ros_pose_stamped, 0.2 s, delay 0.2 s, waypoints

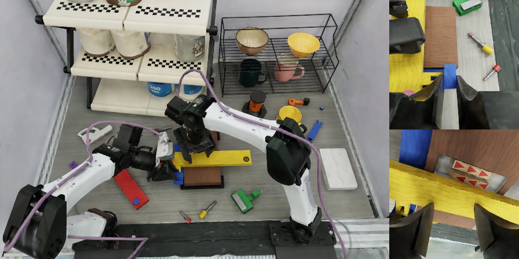R 236 12 102, 14 5 -99, 36 -93 0, 56. L 170 86 111, -7 -90 -43, -99 2 11, 16. Camera -193 21 953, 53 0 -85, -2 -100 -1
right_pose: {position: {x: 0.2364, y: 0.0122, z: 0.1023}, orientation: {x: -0.981, y: -0.181, z: -0.075, w: 0.011}}
right_gripper: {position: 0.0562}
left_pose: {position: {x: 0.1700, y: 0.0859, z: 0.1114}, orientation: {x: 0.612, y: -0.584, z: 0.339, w: 0.412}}
left_gripper: {position: 0.0158}

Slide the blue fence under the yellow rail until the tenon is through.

right_pose: {position: {x: 0.2337, y: 0.0082, z: 0.0876}, orientation: {x: -0.981, y: -0.181, z: -0.062, w: -0.001}}
right_gripper: {position: 0.0560}
left_pose: {position: {x: 0.1816, y: 0.0872, z: 0.1114}, orientation: {x: 0.606, y: -0.590, z: 0.359, w: 0.395}}
left_gripper: {position: 0.0000}
